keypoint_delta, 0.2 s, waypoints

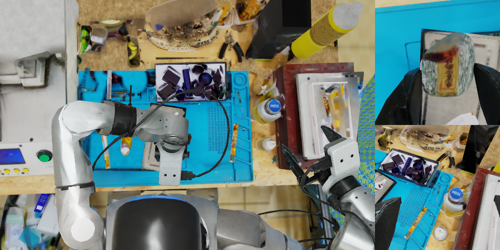R 277 632 21, -34 57 75, 92 3 39, 82. L 19 847 -21, -4 94 -35, -100 -1 7, 41. Camera 901, 8 99 7, 100 -8 0

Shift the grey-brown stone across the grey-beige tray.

R500500500 L500498501516500500488499502
